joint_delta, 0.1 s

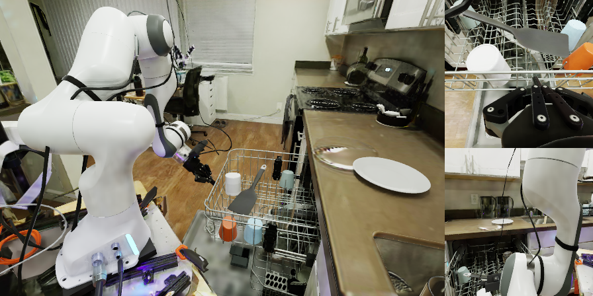R joints 53 45 -10 -124 -70 135 -16, 423 195 -194, 46 -60 -65, -79 -61 0, 0. Camera -24 -490 410, 52 72 -46, 81 -59 0

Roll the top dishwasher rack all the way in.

R478506466500448528505501
